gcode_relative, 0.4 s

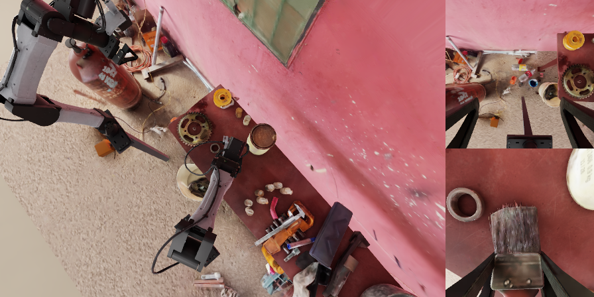R 314 -146 56, 18 12 -98, 69 -72 4, 47. L 272 356 311, 48 1 -88, 2 -100 0, 98. Camera 225 -215 946, 12 14 -98, 77 -64 0

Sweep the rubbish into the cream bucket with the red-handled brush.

T1 G91 G1 X-27.0 Y-4.8 Z0.2 A-0.3 B0.0 C-16.9 S4.4
